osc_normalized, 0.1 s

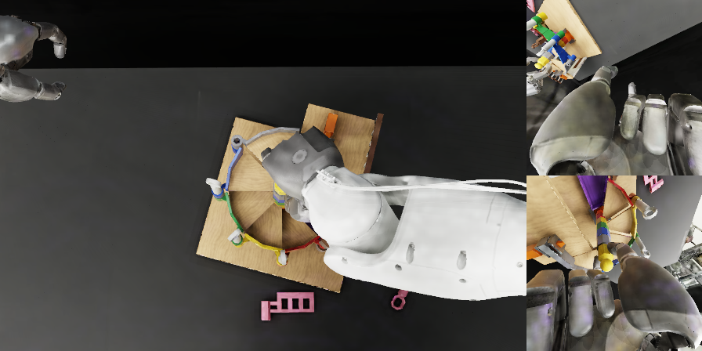R 418 1 202, 1 0 -100, -97 -26 -1, 24, tips -48 -78 195, -45 -111 196, -26 -77 96, -8 -80 90, 10 -86 79. L 565 331 251, 3 -26 -97, 99 12 0, 38, tips -50 72 195, -48 119 196, -25 79 99, -6 81 93, 14 87 84. Camera 260 33 1030, 20 0 -98, 2 -100 0

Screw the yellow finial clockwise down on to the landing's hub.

[0.000, 0.000, 0.000, -0.003, 0.001, 0.001, 0.41, 0.000, 0.000, 0.000, 0.000, 0.000, 0.000, 0.000, 0.000, 0.000, 0.000, 0.000, 0.000, 0.000, 0.000, 0.000, 0.000, 0.000, 0.000, 0.000, 0.000, 0.000, 0.16, 0.000, 0.000, 0.000, 0.000, 0.000, 0.000, 0.000, 0.000, 0.000, 0.000, 0.000, 0.000, 0.000, 0.000, 0.000]
